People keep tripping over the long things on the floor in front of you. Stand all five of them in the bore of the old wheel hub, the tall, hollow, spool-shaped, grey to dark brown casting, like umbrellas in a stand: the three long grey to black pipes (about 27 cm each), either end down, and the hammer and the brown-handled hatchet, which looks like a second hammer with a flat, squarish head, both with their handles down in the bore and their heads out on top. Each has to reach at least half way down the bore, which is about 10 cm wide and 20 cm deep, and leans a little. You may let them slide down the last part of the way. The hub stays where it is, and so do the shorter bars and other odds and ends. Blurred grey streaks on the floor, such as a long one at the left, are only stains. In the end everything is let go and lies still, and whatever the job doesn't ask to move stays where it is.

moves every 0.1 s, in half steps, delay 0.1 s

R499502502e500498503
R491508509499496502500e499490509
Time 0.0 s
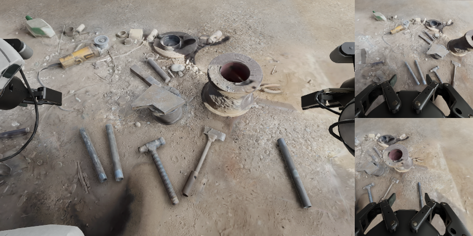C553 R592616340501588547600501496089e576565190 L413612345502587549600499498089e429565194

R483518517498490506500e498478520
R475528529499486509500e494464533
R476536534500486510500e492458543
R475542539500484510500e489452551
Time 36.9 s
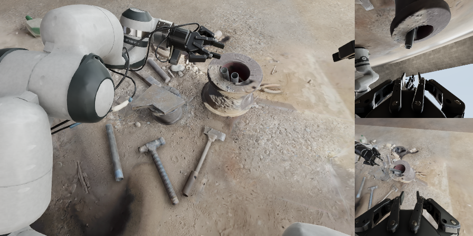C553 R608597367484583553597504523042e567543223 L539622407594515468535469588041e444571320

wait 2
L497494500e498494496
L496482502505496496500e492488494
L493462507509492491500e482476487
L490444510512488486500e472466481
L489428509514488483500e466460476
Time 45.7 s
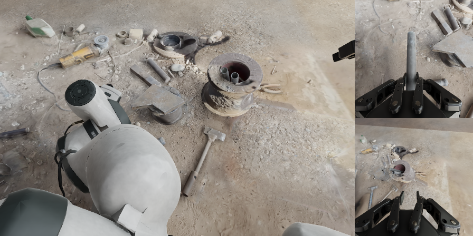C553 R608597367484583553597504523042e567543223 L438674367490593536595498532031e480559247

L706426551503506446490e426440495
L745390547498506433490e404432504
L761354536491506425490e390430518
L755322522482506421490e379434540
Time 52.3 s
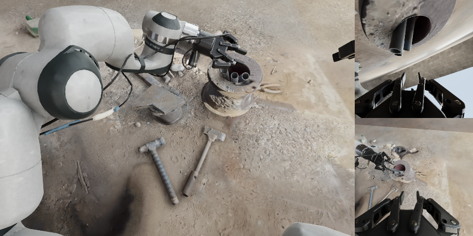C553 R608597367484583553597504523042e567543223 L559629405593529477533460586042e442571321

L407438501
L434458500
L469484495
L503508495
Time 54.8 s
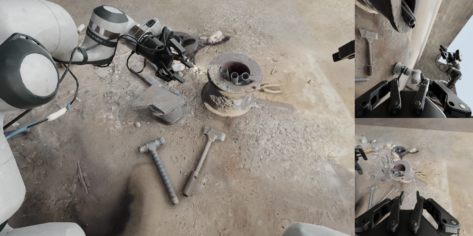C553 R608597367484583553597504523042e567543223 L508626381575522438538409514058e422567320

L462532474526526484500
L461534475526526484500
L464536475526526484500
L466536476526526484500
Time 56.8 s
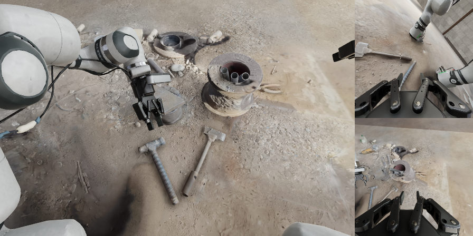C553 R608597367484583553597504523042e567543223 L480669358528560425449443435058e420563317

L488550482527526482500
L487550484527526482500
L490550486526526484500
L493550485526526484500
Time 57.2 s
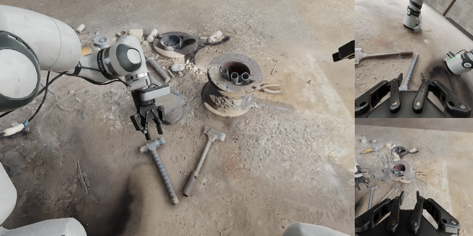C553 R608597367484583553597504523042e567543223 L478679355523570433431463438058e420559313

L493548485527526482500
L492544487524524483500
L494526491514514490500
L498524496513512492500
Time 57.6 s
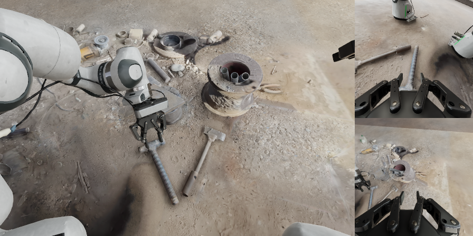C553 R608597367484583553597504523042e567543223 L476688352521578441417482447058e420556310

L500522497514514490500
L497526493514512490500
L497520493510510492500
L498510499507506497500
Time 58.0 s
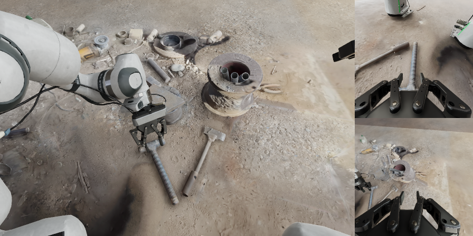C553 R608597367484583553597504523042e567543223 L476692351521582446412491453058e420556309

L501508498507506497500
L501510498508508496500
L498516496509510494500
L498516496509510494500
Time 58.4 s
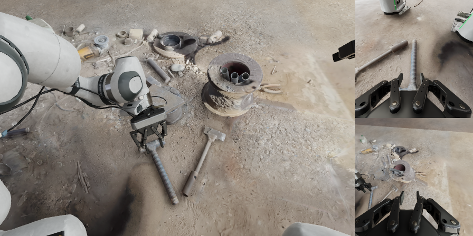C553 R608597367484583553597504523042e567543223 L476694351521584449410496457058e419555309

L500508500508506496500
hold
hold
hold
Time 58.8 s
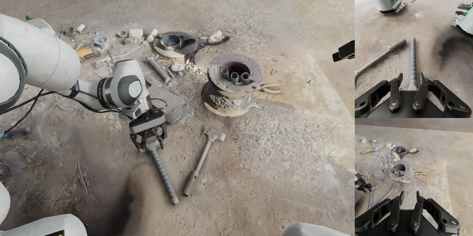C553 R608597367484583553597504523042e567543223 L476696350521585452408500460058e419555308

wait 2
L501524496500498500494
L501540491500498500494
L501550491
L501528498500498500500
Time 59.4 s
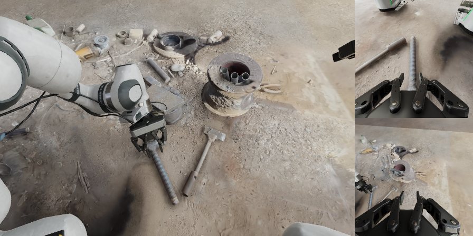C553 R608597367484583553597504523042e567543223 L476699349522585452408500460051e418556310

L500518500
L501518498
L502524497
L502522497
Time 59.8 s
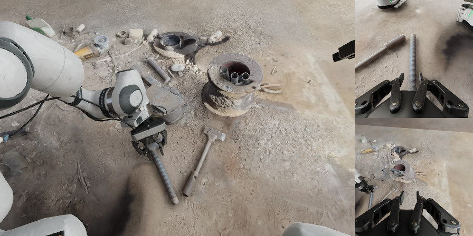C553 R608597367484583553597504523042e567543223 L477705348522585451409500459051e418559313

L501516498
L500510500
L500512500
L500514500
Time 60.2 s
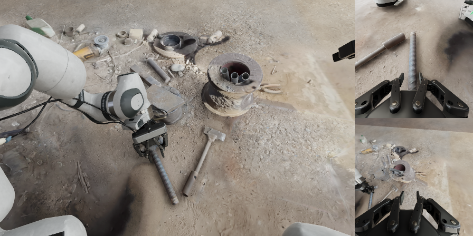C553 R608597367484583553597504523042e567543223 L477708347522585451409501459051e418561314

L501516498
L501510498500500503460
L499504502500500503460
L499502502500500500460
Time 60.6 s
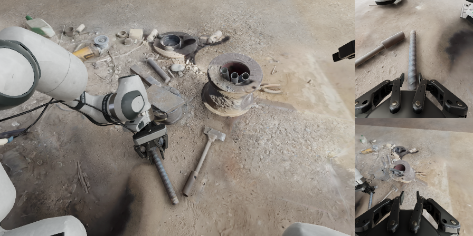C553 R608597367484583553597504523042e567543223 L477710347522585451409500459043e418562315

L498502503500500500461
L502500504501500498470
L504500505502500501472
L504500505502500501472
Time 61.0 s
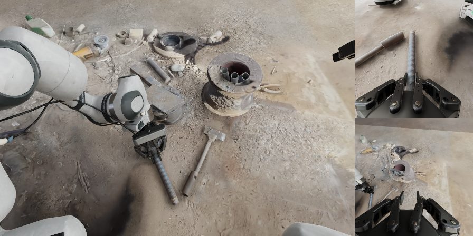C553 R608597367484583553597504523042e567543223 L477710347522584451409500459028e418562315

L504500505502500501471
hold
hold
hold
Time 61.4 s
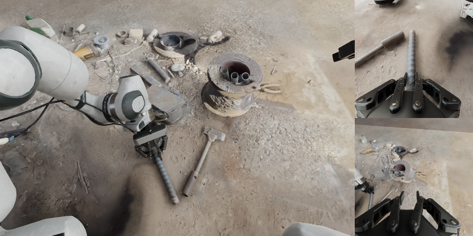C553 R608597367484583553597504523042e567543223 L477710347521585452409500459028e419561315

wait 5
L504486498
L509474497
L519442491
L525414481
L532386476
L534378475
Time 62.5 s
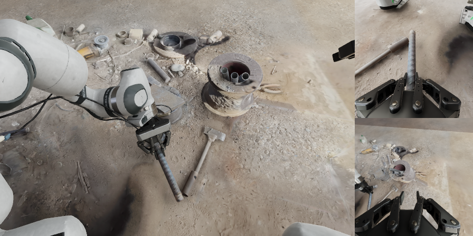C553 R608597367484583553597504523042e567543223 L482699347521586453409500459028e421556309

L538376478
L536378476
L536378476
L537378479
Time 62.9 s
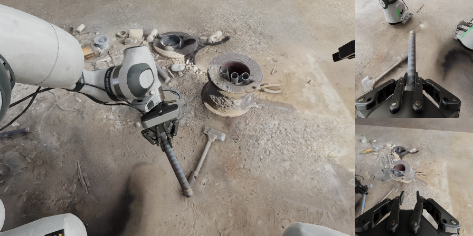C553 R608597367484583553597504523042e567543223 L490676344521586453409500459028e426546294

L531392480
L526410484
L511452488
L500480493
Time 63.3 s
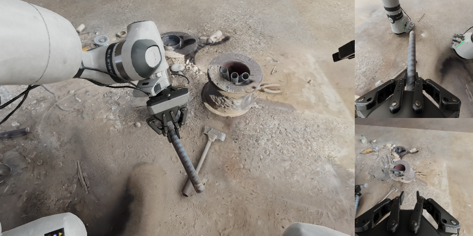C553 R608597367484583553597504523042e567543223 L496658342521586453409500459028e431541282

L495496494
L496494495
L498490496
L499490494
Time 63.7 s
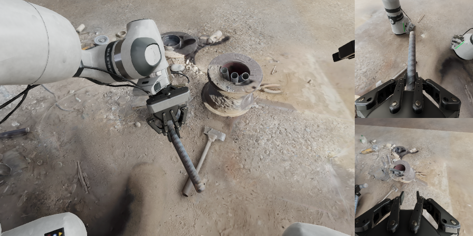C553 R608597367484583553597504523042e567543223 L496657342521585452409500459028e431540282

L498492496
L500496497
hold
hold
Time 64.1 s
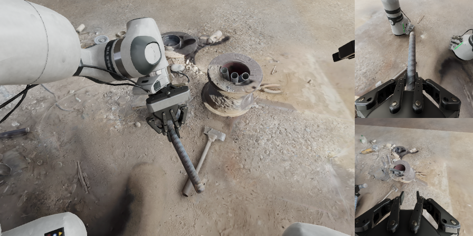C553 R608597367484583553597504523042e567543223 L496656341521585452409500459028e431540281

L500498500e501500498
L503496502500496500490e500500500
L507494505500494500490e499500502
L510492510499492502490e499502504
L514492512498488503490e500502507
L519488515498486503490e499504512
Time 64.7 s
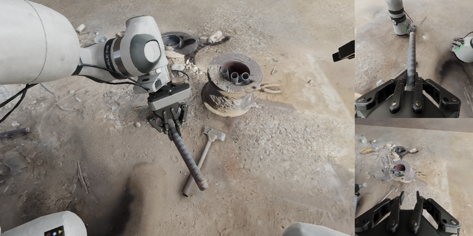C553 R608597367484583553597504523042e567543223 L497655343523585452411498455028e431540281

L520486517498484503490e496504512
L522484520497480505490e498504513
L526484523495478504490e499506516
L529482525494476505490e499506519
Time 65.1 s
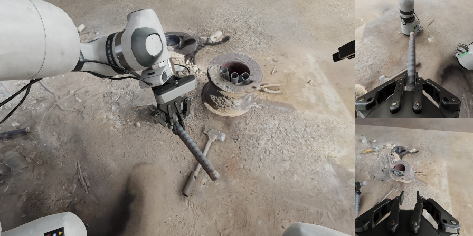C553 R608597367484583553597504523042e567543223 L501652346526585454418495443028e431541283

L531478526494474505490e497506518
L533476530493472507490e497506518
L535474530493470507490e498508520
L536474532491468506490e498508520
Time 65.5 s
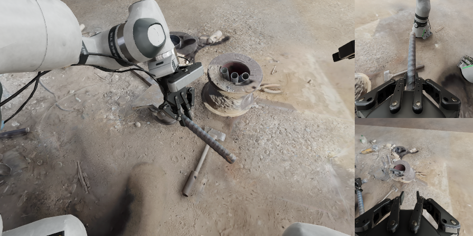C553 R608597367484583553597504523042e567543223 L507647351531584456431488429028e430542286

L536472532491466506490e498508520
L536472535488464506490e500510522
L541470536487464508490e500510524
L542468537485462507490e502512526
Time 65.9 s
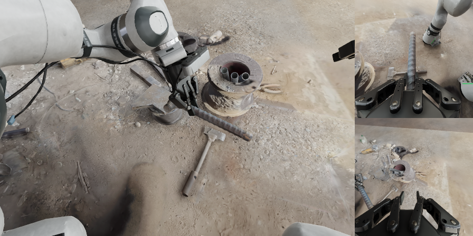C553 R608597367484583553597504523042e567543223 L514641358538582458452479415028e430543289

L540466537485462507490e503512524
L537466538484460509490e503512524
L541466539481460509490e504514525
L543466540480458508490e505516528
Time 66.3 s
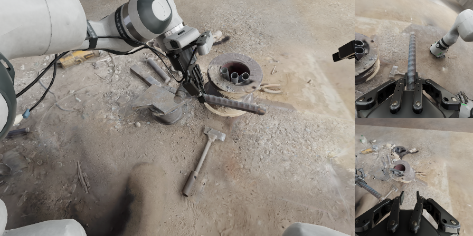C553 R608597367484583553597504523042e567543223 L522634365544580460479466408028e430546294

L542466541480458508490e506516526
L539466539480456508490e504514525
L540464540478456507490e506516523
L543466540477456506490e509516526
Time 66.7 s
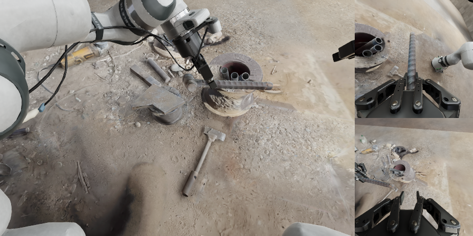C553 R608597367484583553597504523042e567543223 L529627373551578463510452413028e431548299

L542468541474458506490e509520528
L540468540474458506490e512520528
L539466539471456507490e512520525
L536466540471456507490e511518522
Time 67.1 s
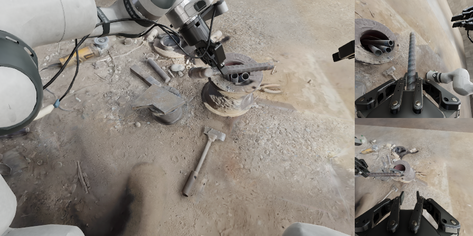C553 R608597367484583553597504523042e567543223 L536620380558574465538438431028e433552303

L539468539471458507490e514520525
L537470538471460507490e514522525
L537470538469460505490e514522525
L536470535468460507490e516522523
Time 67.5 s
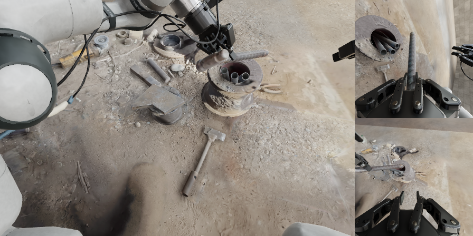C553 R608597367484583553597504523042e567543223 L542613387564570468558429461028e435555307

L534472536468460507490e516522523
L535474534468462507490e517522521
L533474533468462504490e516522519
L533476533468464504490e516522519
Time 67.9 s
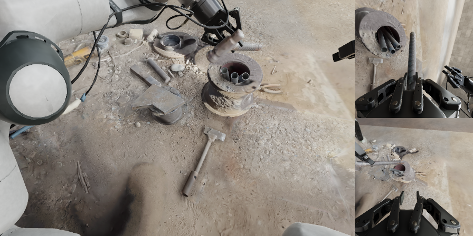C553 R608597367484583553597504523042e567543223 L548607393568567470569427496028e438559311

L533478530468464504490e517522517
L531478529468466504490e517522517
L531480526469466503490e517520514
L531482526471468504490e517520514
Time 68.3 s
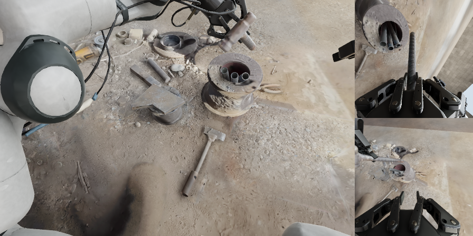C553 R608597367484583553597504523042e567543223 L553602398573563472569433529028e441563314

L529482525471470504490e520522514
L529482525471472504490e520524514
L527484524472472502490e518522513
L527486521473474503490e516520511
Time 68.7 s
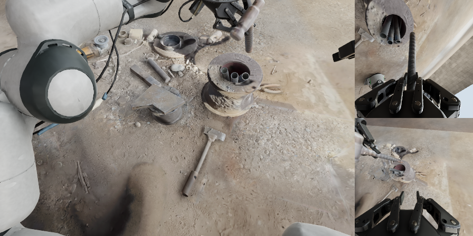C553 R608597367484583553597504523042e567543223 L557599402576560474563445556028e444566317

L526488518474476502490e516518509
L525488517476476503490e516518509
L523490519477478501490e514516508
L522490518479480502490e514516508
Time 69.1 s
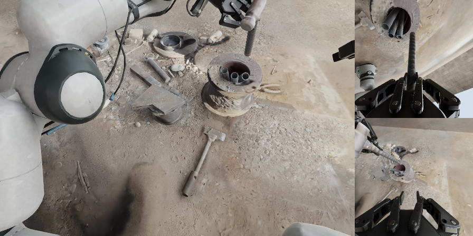C553 R608597367484583553597504523042e567543223 L560596404578558475554459574028e446569318

L521490515480482501490e514518508
L521494512483484500490e511514505
L518494513486484500490e509510504
L518494513486486500490e509510504
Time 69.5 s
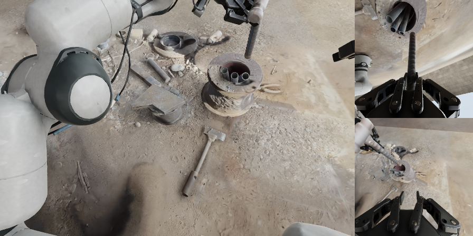C553 R608597367484583553597504523042e567543223 L562594406579556476547469583028e448572320

L518496510488488499490e509512504
L516496509491490499490e509510504
L513498509493492500490e506506502
L511498508496494499490e506506502
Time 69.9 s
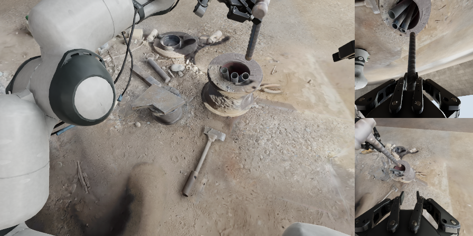C553 R608597367484583553597504523042e567543223 L564593407580555477541477588028e449573320

L510500507e506504502
L508504506
L508502506
L509500504
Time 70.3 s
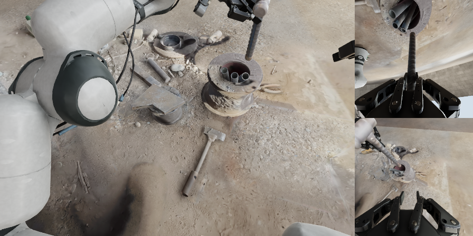C553 R608597367484583553597504523042e567543223 L564593407580555477541478589028e449574320

L507500505
L503502502
hold
hold
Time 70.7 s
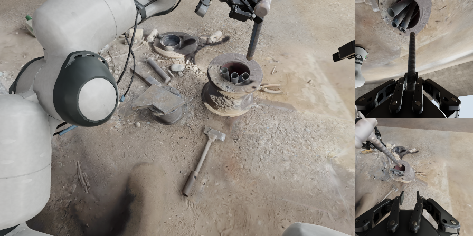C553 R608597367484583553597504523042e567543223 L565593408581555477540478589028e450574320

hold
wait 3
L503520507499500502490
L502540514499498504490
L503564519
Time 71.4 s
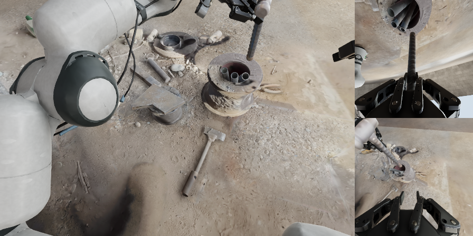C553 R608597367484583553597504523042e567543223 L565595408581555477539479589028e450574321

L503570519
L504568515
L502568514
L504568515
